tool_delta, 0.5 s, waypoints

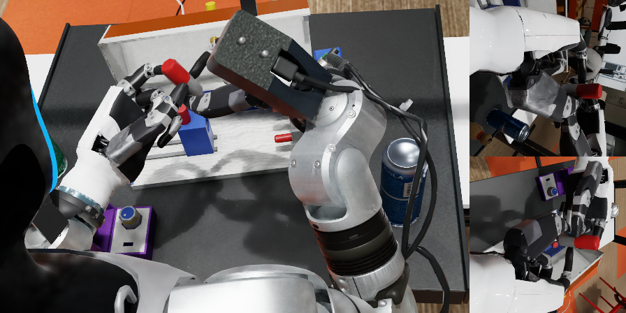R -127 488 437, -89 44 10, 11 0 99, 27, tips 11 83 183, 0 125 182, -11 83 117, -28 85 117, -46 87 119. L -132 471 436, 88 -39 26, 22 -13 -97, 17, tips 6 -86 182, -4 -121 178, -16 -83 118, -33 -83 117, -51 -87 118. Camera 740, -13 81 57, 99 16 0

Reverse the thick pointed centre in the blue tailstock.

R500500488500499499507t500501500i500499500m500500500 L502499499501501501483r500500500
